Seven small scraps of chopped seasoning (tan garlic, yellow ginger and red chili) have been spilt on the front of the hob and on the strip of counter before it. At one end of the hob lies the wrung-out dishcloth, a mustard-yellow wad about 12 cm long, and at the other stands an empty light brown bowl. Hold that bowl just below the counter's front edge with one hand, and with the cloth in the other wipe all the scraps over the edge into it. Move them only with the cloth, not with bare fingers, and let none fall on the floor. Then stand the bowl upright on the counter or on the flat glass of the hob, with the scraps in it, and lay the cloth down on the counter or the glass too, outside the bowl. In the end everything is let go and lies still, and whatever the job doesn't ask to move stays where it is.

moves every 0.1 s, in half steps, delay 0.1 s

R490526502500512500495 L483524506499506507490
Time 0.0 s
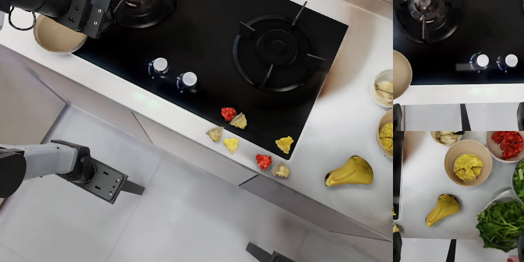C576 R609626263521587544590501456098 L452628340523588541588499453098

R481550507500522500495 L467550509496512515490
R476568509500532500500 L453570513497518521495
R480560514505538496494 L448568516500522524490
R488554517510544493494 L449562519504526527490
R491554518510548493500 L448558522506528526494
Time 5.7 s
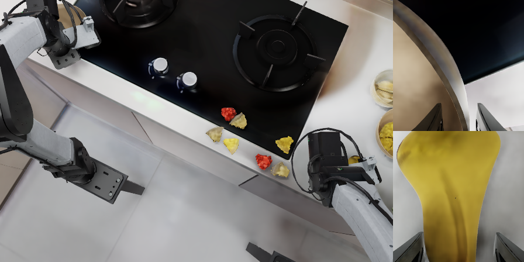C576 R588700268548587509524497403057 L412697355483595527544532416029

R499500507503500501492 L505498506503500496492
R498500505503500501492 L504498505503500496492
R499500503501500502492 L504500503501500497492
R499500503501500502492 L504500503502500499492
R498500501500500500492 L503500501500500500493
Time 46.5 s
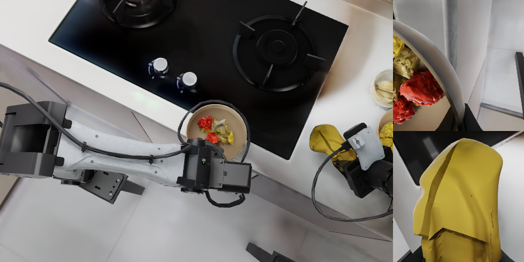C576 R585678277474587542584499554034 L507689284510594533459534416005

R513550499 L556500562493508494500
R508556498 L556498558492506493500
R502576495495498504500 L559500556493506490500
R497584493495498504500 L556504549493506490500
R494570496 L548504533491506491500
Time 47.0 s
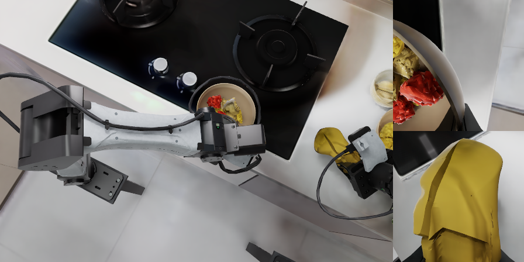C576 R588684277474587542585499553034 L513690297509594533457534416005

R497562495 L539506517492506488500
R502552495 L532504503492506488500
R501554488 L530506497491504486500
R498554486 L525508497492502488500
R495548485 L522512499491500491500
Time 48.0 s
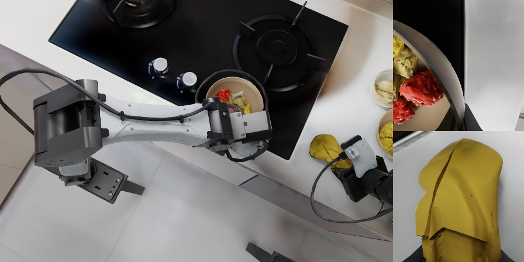C576 R590697276475587543585498553034 L517693301511594533456535417005

R490534483494498505500 L509518496491500495500
R488528484494498507500 L506516495491500495500
R486526484494498507500 L505516496491500495500
R487526482493500508500 L504516494491500495500
R485526483492500506500 L504516494489500496500
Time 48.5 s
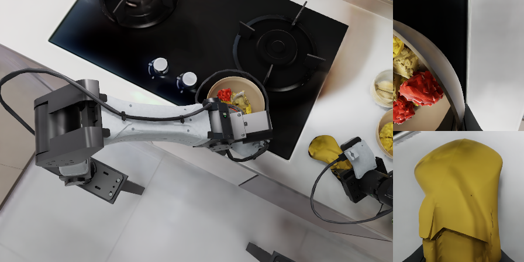C576 R591698275475587543584497554034 L518693301513593533456536417005

R488522484492500506500 L501514493490500498500
R491512491 L500512491491500500500
R496504497 L498512490492502502500
R496502497 L496510491495502503500
R497502499 L495510489495502503500
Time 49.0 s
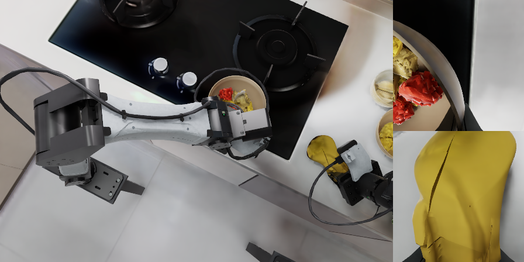C576 R590701273473587541584501554034 L519693302515593533458536417005

R496502497 L493510490495502503500
L493510490495502503500
L493508490495502504500
L493508490495502504500
L493506490495502504500
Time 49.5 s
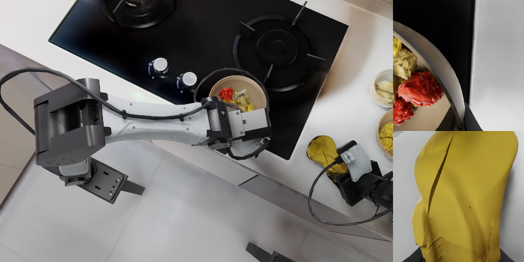C576 R589701273473587540584501554034 L519694302516593532458536417006

L494506492495502504500
L496506491495502503500
L497506493
L497506493
L497506493
L497504493
L497504493
L497504493
L497504493
L496504495
L496504495
L496504495
L497504495
L497504495
R500498500500500500536 L496504495497500504518
R500498500500500500536 L496504495497500504518
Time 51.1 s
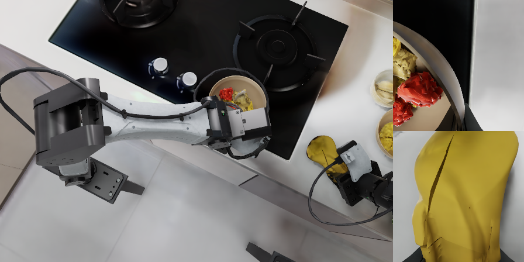C576 R589701273473587540584502554049 L519695301516594529457533416012

R501498502502500499521 L497498504503498501512
L501488515511496499500
L502484519513496499500
R504496503 L503484521514496498500
R515458484 L496442506514496496500
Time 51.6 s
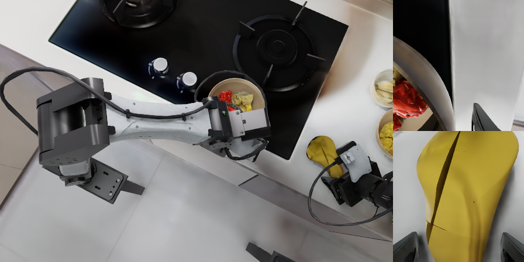C576 R589701273472588540584502554070 L518696299513596525455528415024

R526420466 L491400491512496497500
R537384452 L491360476510496493500
R539370446 L495332471507496488500
R515414457496492502500 L495372485507494488500
R493462466492492506500 L491424500507494492500
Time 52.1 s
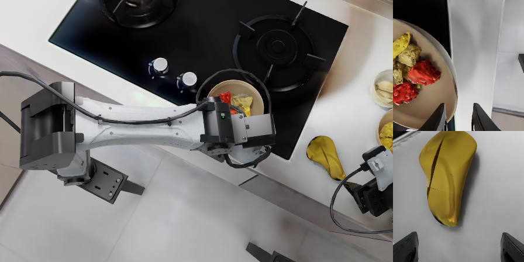C576 R598682267478586546587496550070 L517678293514595526454530416024

R480494476491492509500 L491468509507494497500
R487498486494494505500 L499480512507494497500
R495496494 L509478514507494492500
R497496499 L513476514508496489500
R501496502 L516478510507496488500
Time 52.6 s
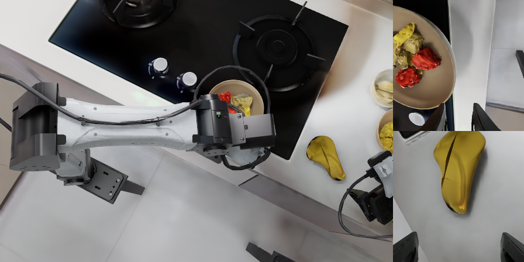C576 R595682264473587541585501553070 L513676293510596527455529416024

R504496503 L515478508506498489500
R504496505 L513480505502498490500
R504498503 L512484503501500493500
L509490500
hold
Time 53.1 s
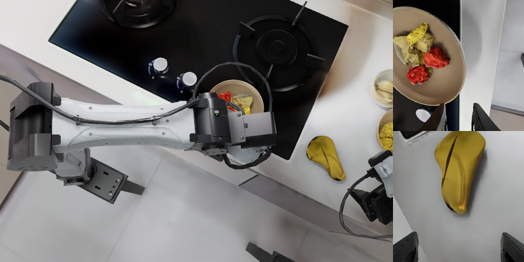C576 R596681264474587541585501553070 L515674294513595530457532416024

hold
hold
hold
hold
hold
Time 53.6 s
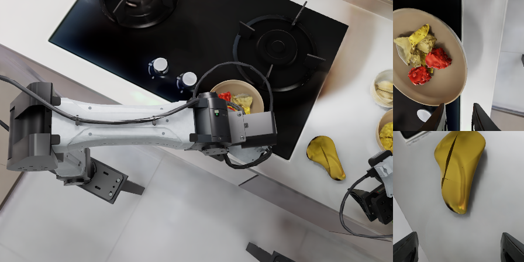C576 R596681264473587541585501553070 L515673294513595530457533416024

hold
hold
hold
hold
hold
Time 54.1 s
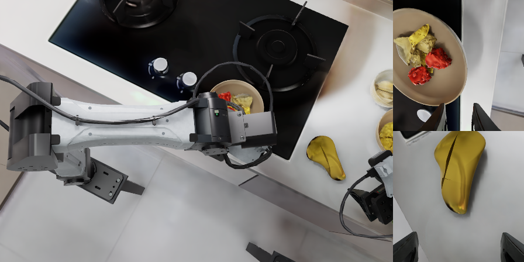C576 R596681264473587541585501553070 L515673294513595530457533416024

hold
hold
hold
hold
hold
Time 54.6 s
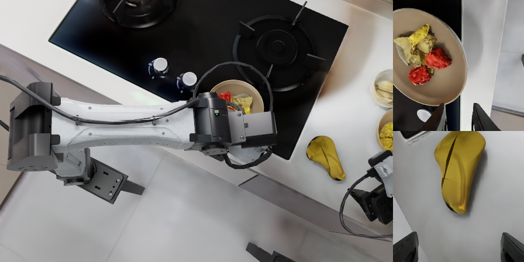C576 R596681264473587541585501553070 L515673294513595530457533416024

done
